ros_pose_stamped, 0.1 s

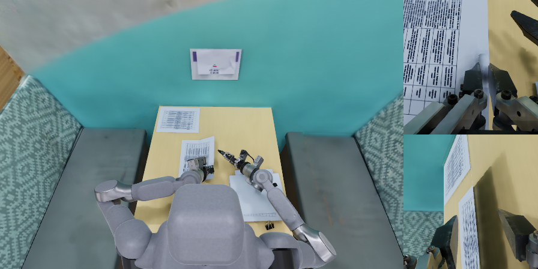R 552 -70 75, 67 67 -34, 5 -49 -87, 46. L 469 -20 66, 62 -33 -71, 0 -91 42, 9. Camera -83 -5 1198, 56 4 -83, 4 -100 -2
right_pose: {position: {x: 0.5524, y: -0.0703, z: 0.0751}, orientation: {x: -0.802, y: 0.161, z: -0.318, w: 0.479}}
right_gripper: {position: 0.0457}
left_pose: {position: {x: 0.4690, y: -0.0202, z: 0.0657}, orientation: {x: 0.923, y: 0.071, z: 0.319, w: 0.203}}
left_gripper: {position: 0.0088}

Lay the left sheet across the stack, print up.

right_pose: {position: {x: 0.5553, y: -0.0679, z: 0.0719}, orientation: {x: -0.801, y: 0.170, z: -0.314, w: 0.480}}
right_gripper: {position: 0.0461}
left_pose: {position: {x: 0.4688, y: -0.0204, z: 0.0654}, orientation: {x: 0.923, y: 0.071, z: 0.319, w: 0.204}}
left_gripper: {position: 0.0000}
